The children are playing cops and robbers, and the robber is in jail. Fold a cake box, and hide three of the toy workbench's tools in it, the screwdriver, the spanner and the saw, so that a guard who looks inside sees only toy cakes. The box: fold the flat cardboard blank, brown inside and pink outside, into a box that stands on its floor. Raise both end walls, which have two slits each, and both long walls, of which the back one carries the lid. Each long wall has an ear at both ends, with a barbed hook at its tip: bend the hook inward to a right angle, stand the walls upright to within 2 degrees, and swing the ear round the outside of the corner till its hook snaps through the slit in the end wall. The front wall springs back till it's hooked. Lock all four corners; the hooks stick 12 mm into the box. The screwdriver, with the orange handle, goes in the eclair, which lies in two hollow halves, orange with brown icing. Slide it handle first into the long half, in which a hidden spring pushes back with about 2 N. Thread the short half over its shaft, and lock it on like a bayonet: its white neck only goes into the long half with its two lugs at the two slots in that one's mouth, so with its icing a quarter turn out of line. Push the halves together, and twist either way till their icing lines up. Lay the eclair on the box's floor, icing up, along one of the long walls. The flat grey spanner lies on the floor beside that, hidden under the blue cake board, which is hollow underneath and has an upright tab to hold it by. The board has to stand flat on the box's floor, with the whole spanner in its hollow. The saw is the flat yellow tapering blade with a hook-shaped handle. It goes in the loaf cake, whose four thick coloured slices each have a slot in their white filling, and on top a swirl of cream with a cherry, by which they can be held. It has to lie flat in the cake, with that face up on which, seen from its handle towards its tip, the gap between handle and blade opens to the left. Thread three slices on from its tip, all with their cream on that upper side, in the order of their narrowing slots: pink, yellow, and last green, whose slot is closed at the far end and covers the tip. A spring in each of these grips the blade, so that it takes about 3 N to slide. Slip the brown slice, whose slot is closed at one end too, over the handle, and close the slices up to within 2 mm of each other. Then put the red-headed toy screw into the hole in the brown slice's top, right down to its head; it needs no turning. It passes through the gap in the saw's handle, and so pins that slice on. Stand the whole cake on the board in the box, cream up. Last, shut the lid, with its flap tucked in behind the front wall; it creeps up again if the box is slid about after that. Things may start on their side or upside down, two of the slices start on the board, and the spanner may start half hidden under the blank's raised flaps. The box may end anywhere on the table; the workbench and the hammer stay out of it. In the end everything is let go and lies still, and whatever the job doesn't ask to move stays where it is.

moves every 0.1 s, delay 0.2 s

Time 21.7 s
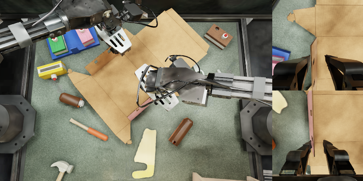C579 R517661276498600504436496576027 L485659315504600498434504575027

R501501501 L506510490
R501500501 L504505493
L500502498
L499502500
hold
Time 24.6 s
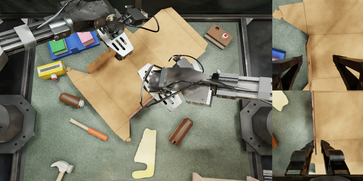C579 R520659276499600505437496577015 L486660313502600495435505576058

R514476502500492513500 L498479495502485500500
R520485504499490517500 L498490491502479500500
R523491503499489517500 L497494487502479500500
R522493501499488517500 L495497487502479501500
R521496499499488516500 L494497489502478501500
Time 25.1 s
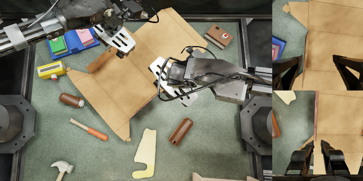C579 R526649279482598504429484569015 L487652309502600496420504560058

R522498500499489516500 L494498489502478501500
R522501499499489516500 L494497490502478501500
R521504499499489517500 L493498490502478501500
R521506499498489517500 L493498490502478501500
R519509494498488516500 L494498490502478501500
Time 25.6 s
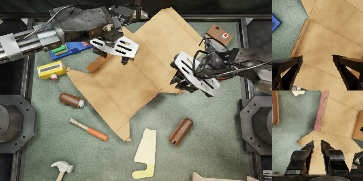C579 R535648281461592500422467554015 L487652302502600498406502533058

R517512489498487516500 L493499489502478502500
R516516487497486516500 L493501491502478502500
R516518487496486516500 L492503493502478502500
R516519488495487516500 L491515496501480501500
R516522488495487515500 L491526498501483501500
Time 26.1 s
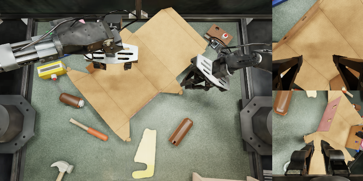C579 R543652280441580488422447532015 L488653295500600499400500498058

R513525488494490512500 L491535502501490501500
R508525489495493508500 L492537503501495502500
R505521488495496504500 L491535504501498503500
R502513489496498502500 L491530505
R501507491496499501500 L491527504
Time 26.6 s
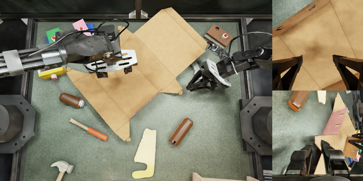C579 R549661278430567475429433518015 L487665294501600500402501480058

R501505492496500500500 L491524504
R500503492497500500500 L491519505
R500503492 L490516504
R500503492 L489514504
R501503493 L489514504500499503500
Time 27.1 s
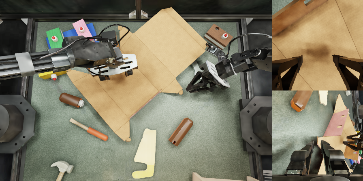C579 R549662278430566474429432519015 L487672294501600500402501480058

R500502494 L489514504499500504500
R500501496 L488514504499499504500
R500500498 L489513504500499503500
L489510504
L489508504
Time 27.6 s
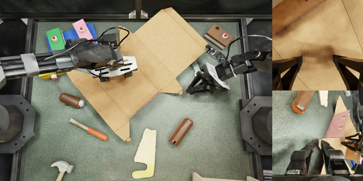C579 R549663276430566472429433521015 L487675293500600500402500480058

L490506505
L490506505
L490506505
L491506504
L491505504
L492505504
L492505504
L492505503
L491505504
L491505504
L492505504
L491506504
L492505504
L491505504
R494501500 L492506504
R490503500500499499500 L492508504
R491502500 L491508504
R491502502 L491508504
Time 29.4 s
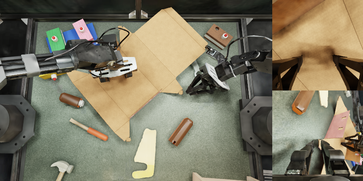C579 R549663276430566472429433520015 L487676293500600500402500480058

R492503503 L491508504
R491504502 L491508504
R493502503 L491507504
R493502505 L491507504
R493503506501501501500 L491507504
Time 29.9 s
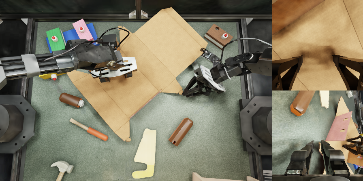C579 R546665274431566471428434520015 L487676293500600500402500480058

R492504506 L492507504
R493502505 L492507504
R495500504 L492507504
R496498505 L492507504
R497498505 L491507504
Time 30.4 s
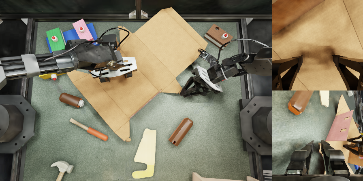C579 R545667275431566471428434521015 L487676293500600500402500480058

R497498505 L492507504
R497498505 L492507504
R498499502 L491507504
R499500502 L491507504
L491507504
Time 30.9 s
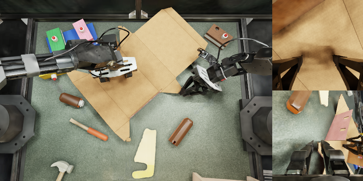C579 R544667275431566471428433520015 L487676293500600500402500480058

L492507504
L491508504
L492507504
L491507503
R500500500500501500485 L492507504
R501500500500501500486 L491507504
L491507504
L492507504
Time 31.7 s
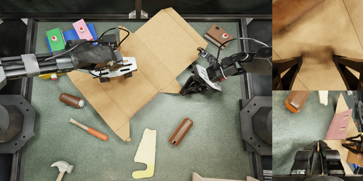C579 R544667276430566472429433521004 L487676293500600500402500480058

L491507504
L492507503
L491508504
L492507504
R498497499494504495498 L491507504
R496494499489508490499 L492507504
R494492499488510488499 L491507504
R493490499488509488499 L491507504
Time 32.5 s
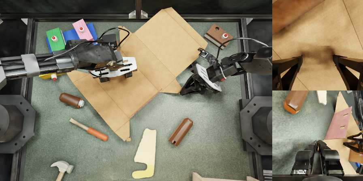C579 R543666276432568472426440531003 L487676293500600500402500481058

R492490501488509488499 L491508504
R492490502488509487499 L491508503
R491489502488509488499 L491507504
R490489502489509488499 L491508504
R490490503488509488499 L492507504
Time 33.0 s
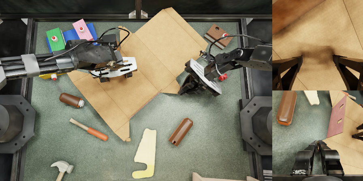C579 R541664276442574467424466556003 L487676293500600500402500481058

R491491503488509488499 L492507504
R491493504487510487499 L491507504
R491494505487511487499 L491507504
R490494504488511486499 L491508504
R490494504489511485499 L491507504
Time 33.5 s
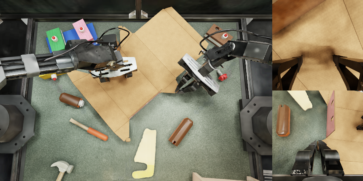C579 R538661276450578462430490571003 L487676293500600500402500481058

R489495501494510483499 L491508504
R488496499498509482499 L491508504
R487497497501509481498 L491508504
R488497497502510481498 L491508504
R487497498502511481499 L492507505
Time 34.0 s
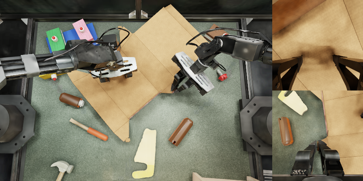C579 R535659276466585460447518583003 L487676293500600500402500481058

R488498497502511481498 L491508504
R487499498503512482498 L491507505
R487499497504512482498 L492507504
R487500497505513482498 L492507504
R486501497506513482498 L491508504
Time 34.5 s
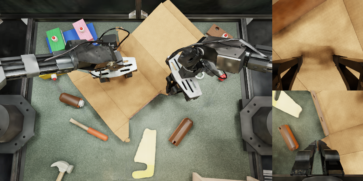C579 R532659274484592465469528591003 L487676293500600500402500481058

R489503495510508483498 L491508504
R491505493514502484498 L491508504
R494506492516499483498 L492507504
R495507492517498483498 L491508504
R496508493517499482498 L492507504
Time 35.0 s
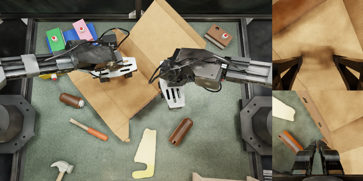C579 R529659271505597478488522597003 L487676293500600500402500481058

R495507495516501483498 L491508504
R495506497511501489498 L492507504
R495505498510502490498 L492507504
R495506498511504489498 L492507504
R496507498511505489498 L491508505
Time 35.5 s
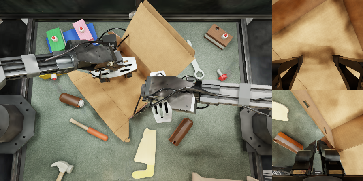C579 R528661268528596497491505599003 L487676293500600500402500481058

R497504500508503494498 L492507504
R498503501504501497498 L492507504
R498503501 L491508504
R498503502 L492507505
R500502503499501503498 L491508504
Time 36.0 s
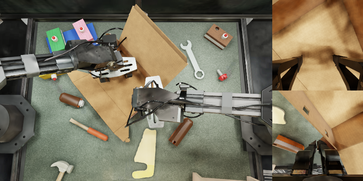C579 R527662267537593504495497600003 L487676293500600500402500481058

R501500505497501506498 L491508504
R501500505497501505498 L491508504
R502500505499502503498 L491508504
R502500505 L492507504
R501500505 L492507504
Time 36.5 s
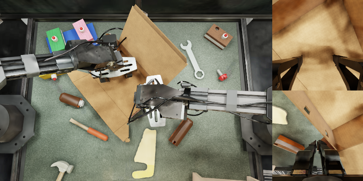C579 R526662267533594501494501600003 L487676293500600500402500481058

R501500505 L491508504
R502500505 L492507504
R501499505 L492507504
R502500505 L491508504
R501500505 L492507504
R501500505 L491508504
R501501505 L492507504
R501500505 L491508504
R501500505 L491508504
R502500505 L491508504
R502500505 L492507504
R501500505 L492507504
R502500505 L491507505
R502500505 L491508504
R502500505 L492507504
R502500505 L491508504
R501500505 L491508504
R501500505 L492507504
R502500506 L492507504
R502500507 L491507504
R502500507 L492507504
R502499507 L491508504
R503500506 L491508504
R502500507 L492507504
R502501507 L491508504
R502500507 L491508504
R502500507 L491508505
R502500506 L492507504
R502500507 L492507504
R502500506 L491508504
R501500507 L492507505
R501500506 L492507504
R502500506 L491508504
R502501507 L492507504
R502500506 L491508504
R502500506 L492507504
R502500506 L491508504
R502501505501501500540 L491508504
R502500505501501500540 L492507504
R500490498501500500534 L492507504
R500481494501500500515 L491508504
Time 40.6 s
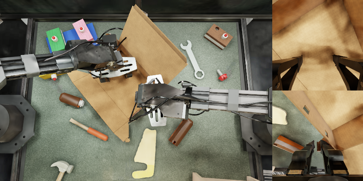C579 R527663267532595501495501600022 L487676293500600500402500481058

R498469491501499500505 L491508504
R495457490 L491507505
R494466494502491501500 L492507504
R494479499503484501500 L491508504
R495488503504479499500 L491508504
